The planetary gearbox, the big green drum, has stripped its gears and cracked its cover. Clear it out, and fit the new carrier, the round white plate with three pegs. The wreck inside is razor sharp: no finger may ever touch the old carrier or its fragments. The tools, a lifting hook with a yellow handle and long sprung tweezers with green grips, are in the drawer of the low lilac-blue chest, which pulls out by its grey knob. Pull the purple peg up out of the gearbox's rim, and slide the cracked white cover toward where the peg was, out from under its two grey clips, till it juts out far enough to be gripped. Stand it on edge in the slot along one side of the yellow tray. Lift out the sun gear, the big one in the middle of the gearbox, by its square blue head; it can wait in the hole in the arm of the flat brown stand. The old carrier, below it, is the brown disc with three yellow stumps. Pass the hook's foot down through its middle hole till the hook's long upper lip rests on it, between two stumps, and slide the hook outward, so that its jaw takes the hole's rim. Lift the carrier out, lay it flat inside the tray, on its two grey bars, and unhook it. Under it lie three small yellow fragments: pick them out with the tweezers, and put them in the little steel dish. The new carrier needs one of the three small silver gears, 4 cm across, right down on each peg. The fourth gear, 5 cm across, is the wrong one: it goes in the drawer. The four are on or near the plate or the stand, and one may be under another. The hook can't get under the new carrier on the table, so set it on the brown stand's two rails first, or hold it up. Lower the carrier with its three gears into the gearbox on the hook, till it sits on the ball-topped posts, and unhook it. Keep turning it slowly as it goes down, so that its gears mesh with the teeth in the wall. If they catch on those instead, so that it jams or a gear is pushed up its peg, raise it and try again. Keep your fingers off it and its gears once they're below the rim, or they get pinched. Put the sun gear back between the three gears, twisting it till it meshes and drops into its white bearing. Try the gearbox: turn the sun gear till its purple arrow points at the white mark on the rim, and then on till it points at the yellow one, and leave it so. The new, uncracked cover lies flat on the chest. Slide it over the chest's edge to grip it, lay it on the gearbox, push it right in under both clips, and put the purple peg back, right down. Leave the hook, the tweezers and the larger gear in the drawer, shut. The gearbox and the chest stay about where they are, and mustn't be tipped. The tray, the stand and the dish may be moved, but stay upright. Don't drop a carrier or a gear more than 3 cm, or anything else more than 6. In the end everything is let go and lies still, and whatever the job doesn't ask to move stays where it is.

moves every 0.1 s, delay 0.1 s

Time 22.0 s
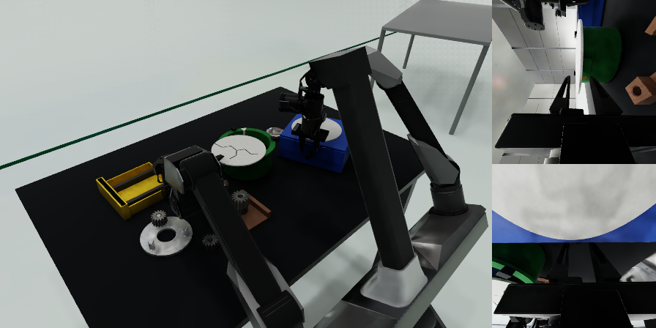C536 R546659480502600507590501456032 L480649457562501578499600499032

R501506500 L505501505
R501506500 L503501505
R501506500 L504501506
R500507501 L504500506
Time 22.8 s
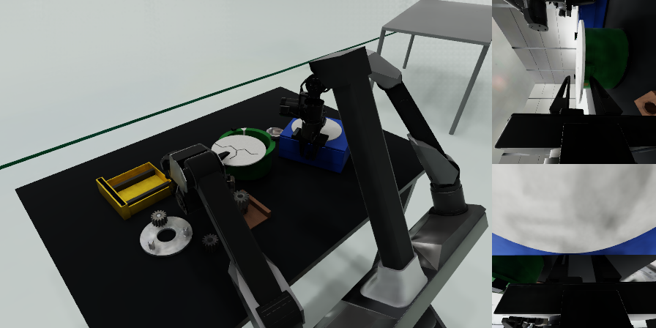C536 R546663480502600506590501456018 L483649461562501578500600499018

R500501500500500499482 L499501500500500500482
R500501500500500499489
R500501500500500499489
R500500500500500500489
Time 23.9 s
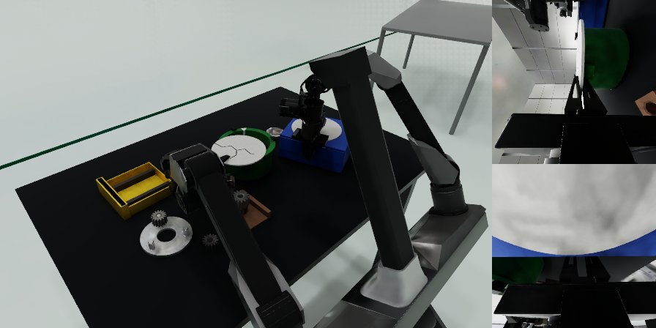C536 R546663481502600506590501455012 L483648461563501578500600499004

L488476493499495497497
L483474492497491494497
L479474492495488490497
L476476491495487490497
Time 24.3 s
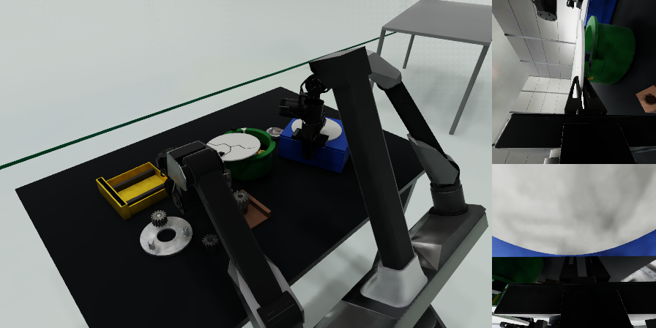C536 R546663481502600506590501455012 L477642458554501584513599490004

L476477491496487490497
L476478490496487489497
L476479490496487489497
L476480490496487489497
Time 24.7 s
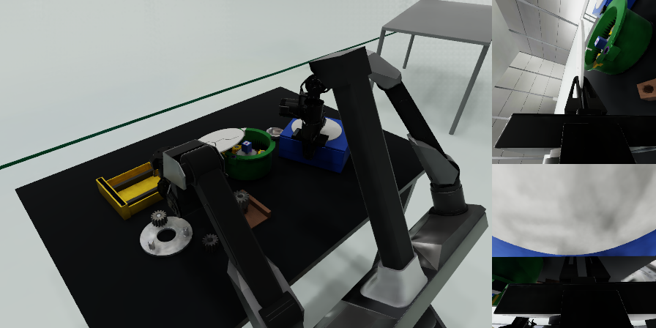C536 R546663481502600506590501455012 L467637454537501593533593485004

L476479490497487489497
L476480490498487489497
L476481489498487489497
L475482489498487489497
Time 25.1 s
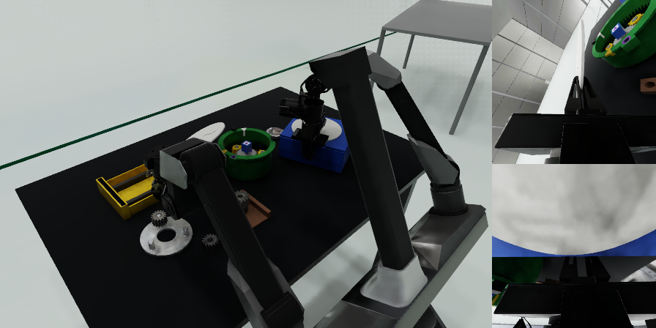C536 R546663481502600506590501455012 L458633451520503598553583487004

L475482489499487488497
L475483489499487488497
L475483489499487489497
L476483489500487488497
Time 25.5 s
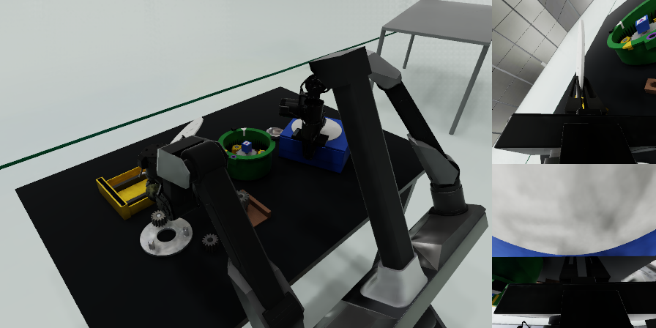C536 R546663481502600506590501455012 L447630447501506600571570495004

L476483489501486488497
L476485488501486489497
L476486488501487489497
L476486488501487488497
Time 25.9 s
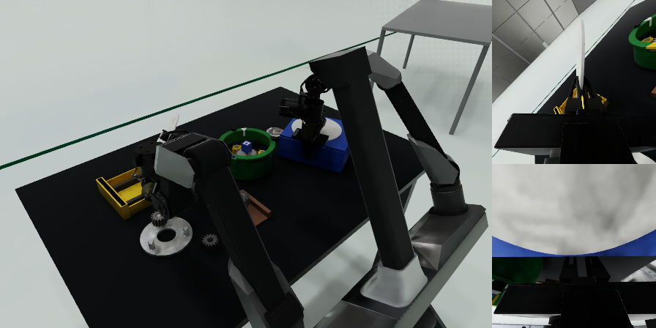C536 R546663481502600506590501455012 L437628443483508598583555510004

L476486488502486488497
L477484488503486489497
L477485489503487489497
R494500488 L477487489503486489497
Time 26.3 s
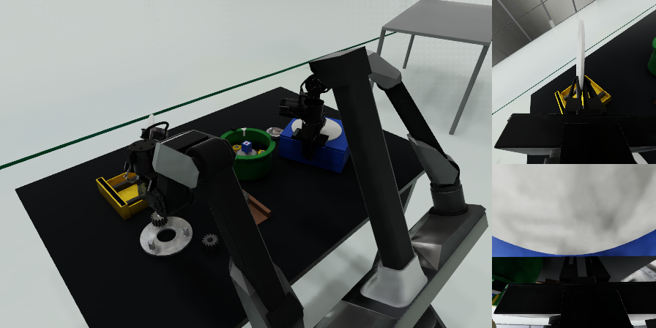C536 R546663481502600506590501455012 L428627438466514593589536527004

R488500477 L477488489503486490497
R484501466 L479489489504487490497
R483501464 L479490489504487490497
R488501475 L487490493503491495497
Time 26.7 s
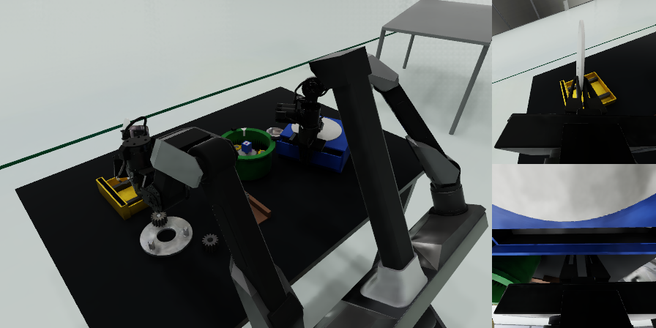C536 R542663472502600506589501455012 L420627434453519586587521544004

R488501475 L487491494503491495497
R487501473 L485493493504489492497
R488501474 L488493494503492495497
R488501475 L489493494503493496497
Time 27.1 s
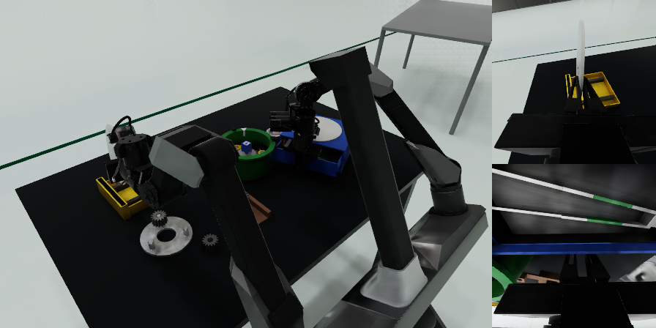C536 R538663464504600508589500455012 L414629431443523579582509557004

R486500473 L489494494503492496497
R486500473497499501490 L489495495503493496497
R488501478 L491495496503494497497
R491500486 L494494497502496499497
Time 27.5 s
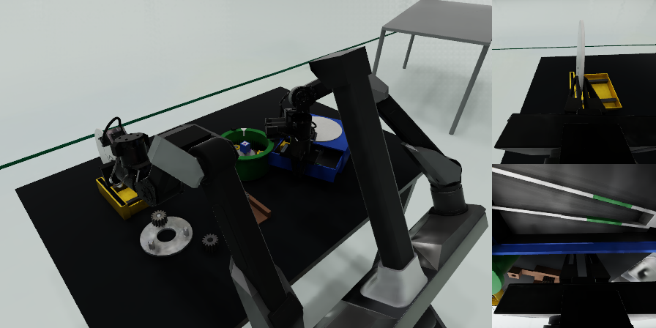C536 R534663456504600507590500456012 L410630429437526573576502565004

R493500490 L497496499502498500497
R494500491 L497498499
R494500491 L497500499502498500497
R494500492 L497502499
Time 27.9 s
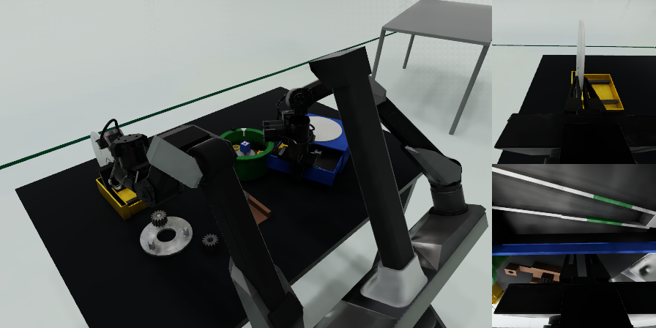C536 R533663454504600507590499456012 L409631428436527572574500567004

R495500492 L498502499
R495500493 L498501499501499500497
R496500495 L499498499
R497500496 L499494500
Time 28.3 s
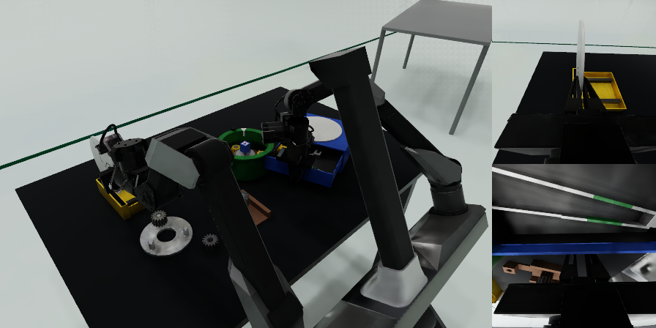C536 R532663452504600506590499456012 L408634428435528571574499568004

R497500497 L499492500
R497500497 L499492500
R497500498 L499492501
R497500498 L499492501
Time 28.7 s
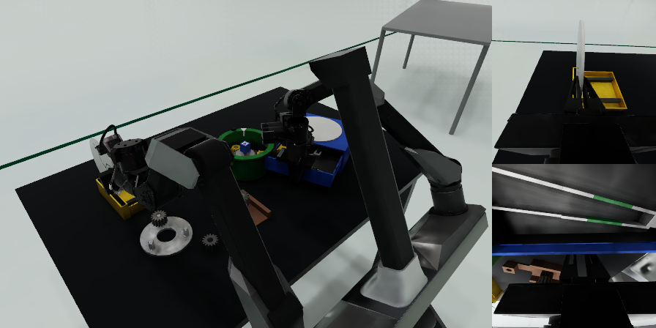C536 R532663452504600506590499456012 L408634428435528571573499568004

R498500498 L500492500
R498500499 L500494500
R498500499 L500496500
hold
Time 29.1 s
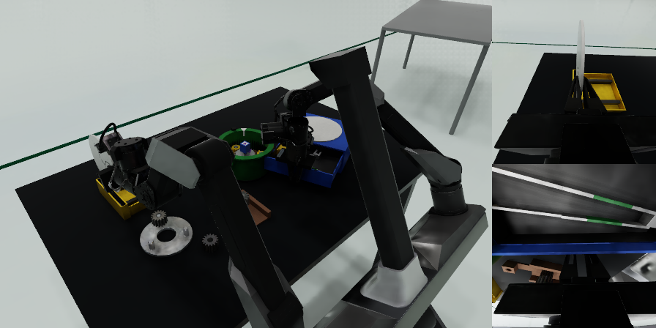C536 R532663451504600506590499456012 L408632428435527571573499568004

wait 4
R499500500500500501517 L499506499
R499500501501500501517 L498513497500499501497
R502500502501501500513 L499523497
R508500501501500497500 L500528498
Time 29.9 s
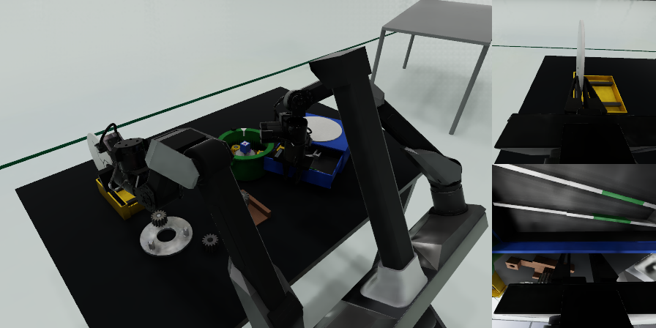C536 R530663451500600505589502455028 L408633427433523571573500569004

R506500501 L500527500
R504500501 L501522500
R502500500 L501517500
L501515500
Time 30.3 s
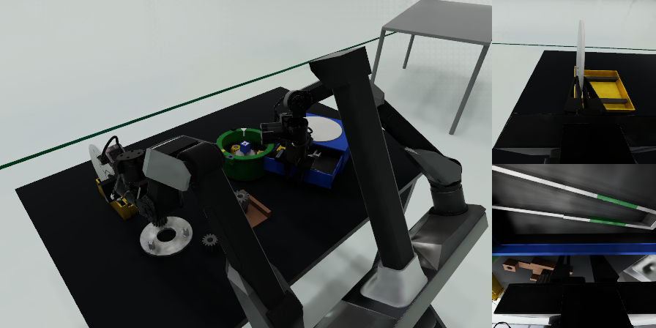C536 R531663451502600506590501456028 L407640427433524571573499569004

L501515500
L501512500
L501512499
L501512499
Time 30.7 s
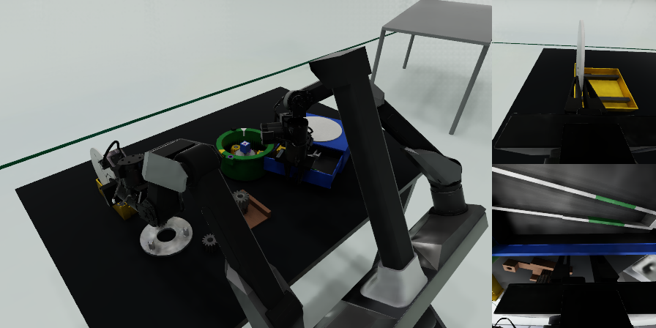C536 R531663451502600506590500456028 L407643427433524571573499569004

L501513500
L501511500
L501508500
L501506499
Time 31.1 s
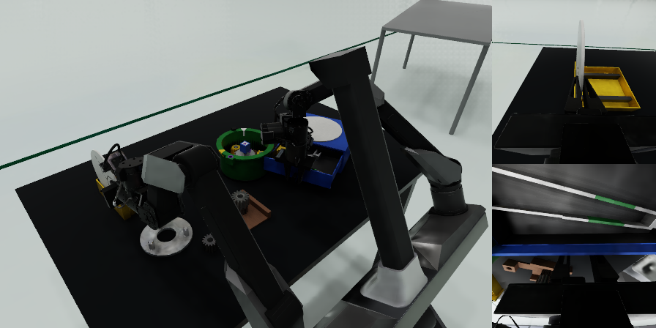C536 R531663451502600506590500456028 L407645427434525571573499569004

L501505499
L501505500
L502505500
L501504500
L500503500
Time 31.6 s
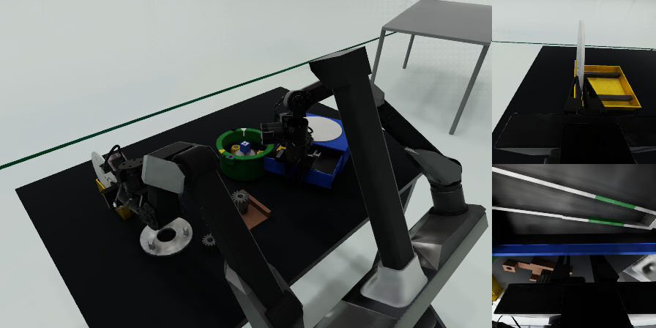C536 R531663451502600506590500456028 L408646427434525570573499569004

hold
hold
hold
hold
